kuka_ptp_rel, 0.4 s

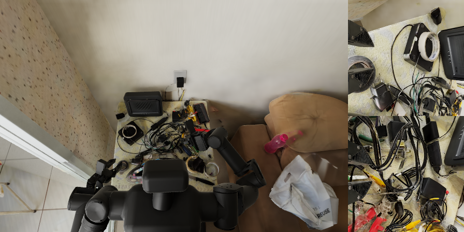R joints -28 -37 31 -114 -86 72 -39, 447 -93 52, 41 35 -84, 53 -84 -9, 30. L joints 56 21 27 -140 17 30 -26, 279 312 44, 73 -29 -62, -38 -93 0, 40. Camera -87 -43 1302, 48 2 -87, 3 -100 0

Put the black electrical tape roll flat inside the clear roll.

R: GRIP(30.4)
L: PTP_REL {A1 -0.25, A2 0.17, A3 -1.08, A4 1.35, A5 -0.44, A6 -1.17, A7 0.42}
L: GRIP(39.9)
